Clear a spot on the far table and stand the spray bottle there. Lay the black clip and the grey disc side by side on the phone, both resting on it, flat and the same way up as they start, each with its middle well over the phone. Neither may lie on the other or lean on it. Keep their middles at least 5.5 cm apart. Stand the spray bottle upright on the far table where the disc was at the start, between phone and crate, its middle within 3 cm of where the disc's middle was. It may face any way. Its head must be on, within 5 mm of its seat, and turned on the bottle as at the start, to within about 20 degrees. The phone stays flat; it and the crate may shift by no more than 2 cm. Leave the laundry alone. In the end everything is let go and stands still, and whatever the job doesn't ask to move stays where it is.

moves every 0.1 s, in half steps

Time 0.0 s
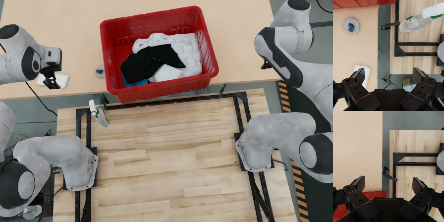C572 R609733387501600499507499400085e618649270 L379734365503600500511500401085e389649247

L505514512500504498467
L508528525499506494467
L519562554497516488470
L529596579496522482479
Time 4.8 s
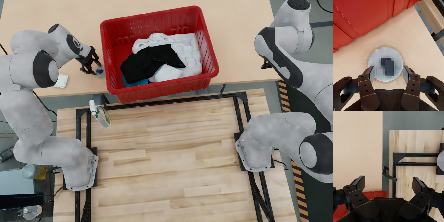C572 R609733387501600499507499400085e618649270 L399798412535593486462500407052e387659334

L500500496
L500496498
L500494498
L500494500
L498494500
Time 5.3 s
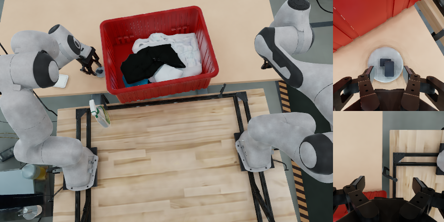C572 R609733387501600499507499400085e618649270 L399799412535593486462500407052e387659334

L498496498
L498496498
hold
hold
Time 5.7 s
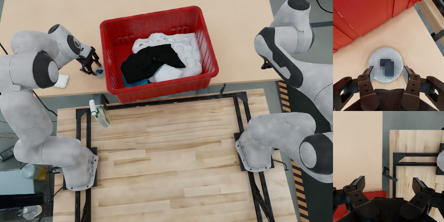C572 R609733387501600499507499400085e618649270 L399798412535593486462500407052e387659334

hold
hold
hold
L498500500498500500460
L500500500498502500460
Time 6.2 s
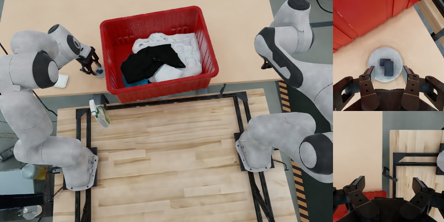C572 R609733387501600499507499400085e618649270 L399798412535593486462500407049e387659334

L500500500498502500460
L502500500498502500460
L502500500498502500470
L500500500498502500480
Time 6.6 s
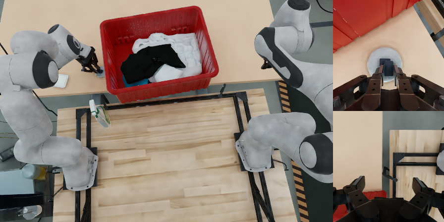C572 R609733387501600499507499400085e618649270 L399798411535593486462500407017e387659334

L500502500498502500484
L500502502500500500484
L498502504500500500484
L498502504
L498502504
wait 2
L498488502
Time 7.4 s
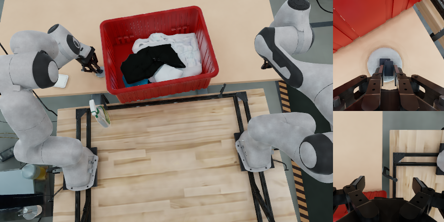C572 R609733387501600499507499400085e618649270 L399798411535593486462500407017e387659334

L496474502
L466454497500514500490
L434438492500526502490
L385444486500544502490
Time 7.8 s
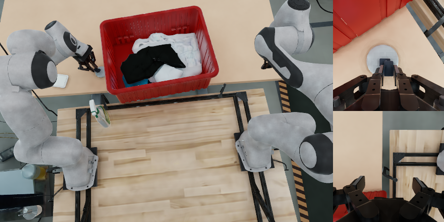C572 R609733387501600499507499400085e618649270 L394793411533593482454499411017e385658333

L349458480502556500490
L327476479502564498490
L321492478500568498490
L325500480500570498490
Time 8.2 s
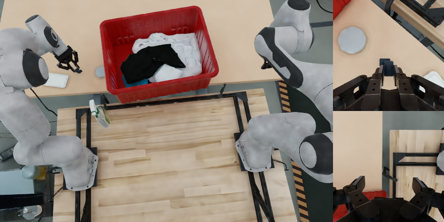C572 R609733387501600499507499400085e618649270 L368788407526593473428500430017e379658332

L329508487498572498490
L332512491498574498490
L332512493498574500490
L340514494498572500490
